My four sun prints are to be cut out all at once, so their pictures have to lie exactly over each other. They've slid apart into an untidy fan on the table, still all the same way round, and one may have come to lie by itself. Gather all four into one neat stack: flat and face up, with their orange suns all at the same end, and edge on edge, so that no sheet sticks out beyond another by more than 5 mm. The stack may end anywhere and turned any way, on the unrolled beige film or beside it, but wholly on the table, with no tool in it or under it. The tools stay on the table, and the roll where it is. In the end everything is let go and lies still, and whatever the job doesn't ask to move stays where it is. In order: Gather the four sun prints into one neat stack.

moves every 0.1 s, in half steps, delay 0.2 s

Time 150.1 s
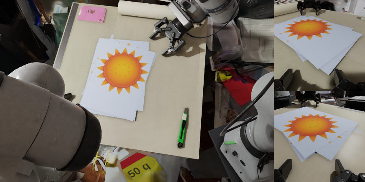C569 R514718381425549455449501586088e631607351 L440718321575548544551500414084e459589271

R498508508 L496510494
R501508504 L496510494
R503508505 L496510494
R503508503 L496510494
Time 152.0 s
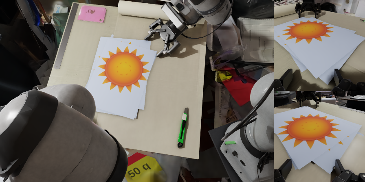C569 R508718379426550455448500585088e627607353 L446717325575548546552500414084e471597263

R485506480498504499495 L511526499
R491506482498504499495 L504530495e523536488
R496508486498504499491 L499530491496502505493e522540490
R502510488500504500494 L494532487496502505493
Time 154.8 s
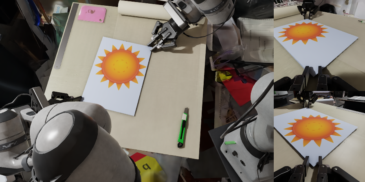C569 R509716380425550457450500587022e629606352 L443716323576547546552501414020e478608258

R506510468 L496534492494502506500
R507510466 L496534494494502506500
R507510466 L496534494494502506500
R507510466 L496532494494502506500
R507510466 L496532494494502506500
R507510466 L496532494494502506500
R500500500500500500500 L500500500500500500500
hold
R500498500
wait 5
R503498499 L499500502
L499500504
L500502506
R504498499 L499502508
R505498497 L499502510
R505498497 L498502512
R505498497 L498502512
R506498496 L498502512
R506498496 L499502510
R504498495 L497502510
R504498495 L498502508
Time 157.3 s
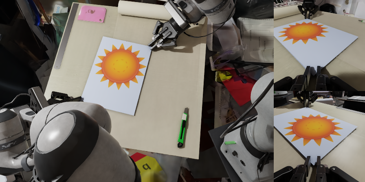C569 R510716381425550457450499587017e629606352 L443716323575547546552501414017e478609258

R504498493 L498502506
R504498493 L499502504
R502498492
R502498492
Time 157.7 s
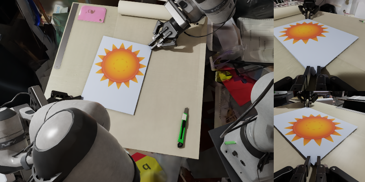C569 R510716381425550457450499587017e630606352 L443716324576547546552501414017e478609259

R501498492
R501498492
R504498495498500499513 L499502497497500501512
R505498497498498499513 L497500497497500503512
R508496501496498499524 L496500494496502505524
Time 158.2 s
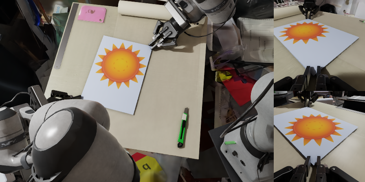C569 R510716382425550458450499587020e630606352 L443716325576547546552501414019e478609259

R510496503496498499515 L491498489494502506515
R515482507496498499526 L487486483494500504526
R518470508496498499517 L483472480497500503518
R522446509496498501521 L482450477497500503522
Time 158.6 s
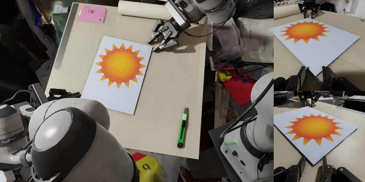C569 R511717382425551457450498586043e630606352 L442716325575548545551500414042e478609259

R526424511496498501512 L482432471497500501513
R528406511496498499523 L483418467498500499524
R530400510495498496513 L486412464501500498516
R527414502495498496520e516442463 L492426466501498496520
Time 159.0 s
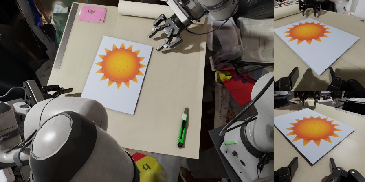C569 R512711384424549457450498586068e632604350 L438709325574551544551500414068e478607257

R523430495495498496511e512452468 L498440468501498496514e505466466
R515452486495498496508 L506460470499500496506e502472475
R512468483 L509472473500500494500
R508478482 L511478478501498492500
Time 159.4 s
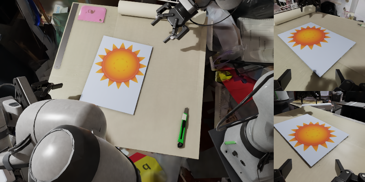C569 R515703387424550457450498586088e633600347 L436702324573552544551501414088e479605254

R508480482 L513482481501498492500
R507480484 L513482481502498492500
R507480484 L513482481502498492500
R508482488 L510484482502498494500
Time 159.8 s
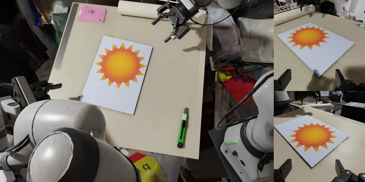C569 R515701386425550457450499586088e634598346 L436701323573552543551501414088e479603253

R507486492 L508488488
R506492496 L504492495
R501496498 L503496499
hold
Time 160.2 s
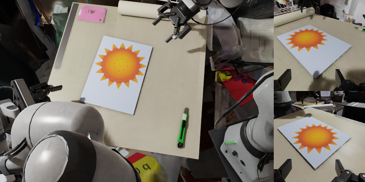C569 R516699385426550455449500586088e634597345 L437699321574550544551499414088e479602252

R496500501 L499502504
R495500503 L497502503
R495500503 L497502503
R495500503 L497502503
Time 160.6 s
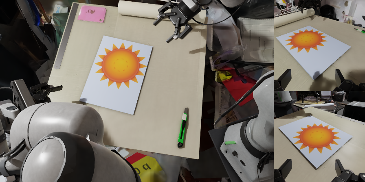C569 R517699384426551455448501586088e634596345 L437699321575550544552499414088e479601251

R497500503 L497504503
R497500503 L497504503
R497502503 L497504503
R497502503 L497504503
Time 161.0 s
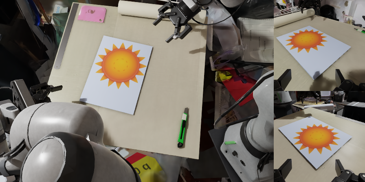C569 R516699384426550455449501586088e634596345 L437699321575550545552499414088e479601251

R497502503 L497504503
R497502503 L497504503
R497502503 L497504501
R497502503 L497504501
R497502503 L496504501
R497502503 L497504501
R497502503 L497504501
R499502504
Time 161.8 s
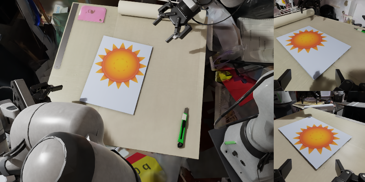C569 R516699384426550455449501586088e634596345 L437699321574550544551500414088e479601251

R499502504
R499502504
hold
hold
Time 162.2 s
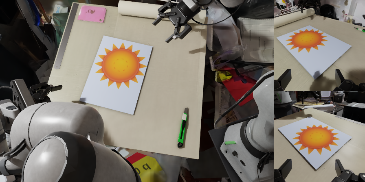C569 R516699385426550455449501586088e634596345 L437699321574550544551500414088e479601251

hold
hold
hold
hold
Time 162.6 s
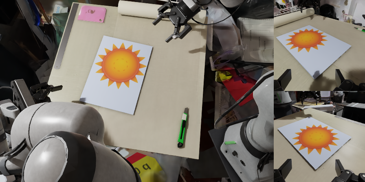C569 R516699385425550455449500586088e634596345 L437699321574550544551500414088e479601251

hold
hold
hold
hold
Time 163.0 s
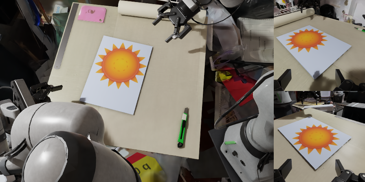C569 R516699385426550455449501586088e634596345 L437699321574550544551500414088e479601251

hold
hold
hold
hold
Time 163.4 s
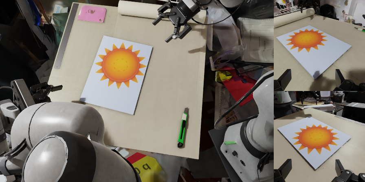C569 R516699385426550456449500586088e634596345 L437699321574550544551500414088e479601251

done
